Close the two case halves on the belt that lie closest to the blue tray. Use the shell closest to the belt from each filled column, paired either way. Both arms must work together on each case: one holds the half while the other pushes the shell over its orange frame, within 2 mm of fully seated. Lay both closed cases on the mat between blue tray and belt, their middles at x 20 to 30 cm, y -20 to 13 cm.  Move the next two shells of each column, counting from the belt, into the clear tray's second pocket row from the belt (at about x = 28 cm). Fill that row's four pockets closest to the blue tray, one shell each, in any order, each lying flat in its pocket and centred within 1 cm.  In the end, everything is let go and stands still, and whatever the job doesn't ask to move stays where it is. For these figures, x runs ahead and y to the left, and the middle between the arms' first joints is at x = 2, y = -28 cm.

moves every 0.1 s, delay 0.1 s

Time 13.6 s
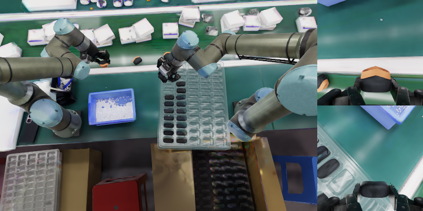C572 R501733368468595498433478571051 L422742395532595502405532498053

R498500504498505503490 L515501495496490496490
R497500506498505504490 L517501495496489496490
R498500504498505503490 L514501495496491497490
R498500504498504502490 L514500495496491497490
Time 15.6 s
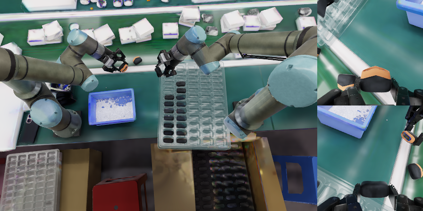C572 R496730375450587497460479589051 L448741388550587503435540436053

R497499503497504503490 L515501495494491496490
R497498503496505503490 L516501495494490496490
R498498502497504502490 L514500495495491497490
R498498502497504502490 L513501495494491497490
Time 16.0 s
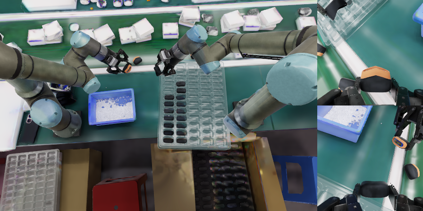C572 R495729376447585497465482592051 L453741386554584504445538426053

R497498503497504503490 L514501496494491497490
R497497503497505503490 L516502495493490496490
R498498502497504503490 L514501495494492497490
R498498501497504503490 L514501496494492497490
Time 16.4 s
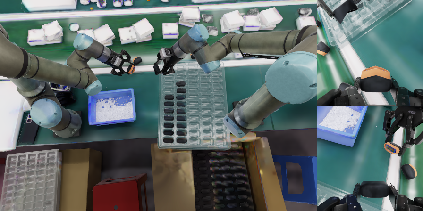C572 R493727377443582497471484594051 L459742384557582504457534416053

R498497502497504503490 L514500496494492497490
R497497502496505503490 L517500496493491496490
R498498502497504502490 L514500497494492496490
R498498501497504503490 L514500496494492497490
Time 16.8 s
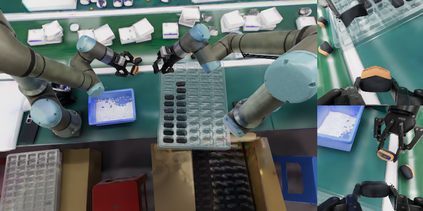C572 R492726377440580497476486596051 L464741383560580504466529410053

R498498501497504503490 L515500495494491496490
R497497501496504503490 L516500495493491496490
R497497501496503502490 L514501497494492497490
R498497501496503502490 L513499497494493497490
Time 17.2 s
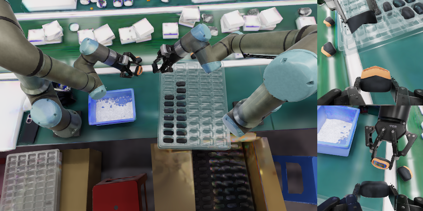C572 R491725378437578496481489598051 L469741382563578504478523405053

R498497502497504503490 L513497496494493497490
R498497502497504503490 L513496497494492497490
R498498501497503502490 L512497497494493497490
R499499500497502501490 L510498498495494498490
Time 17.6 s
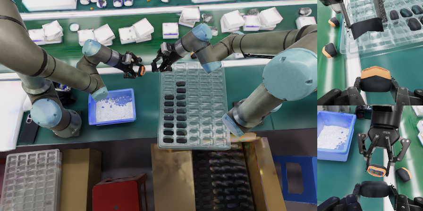C572 R490723378434575496486492599051 L474740380565576504487516402053

R499499501498502501490 L507497498496495498490
R499499501498502502490 L507495497496496498490
R499499501498502502490 L506493499496496498490
R499500500498502501490 L505494499496496498490
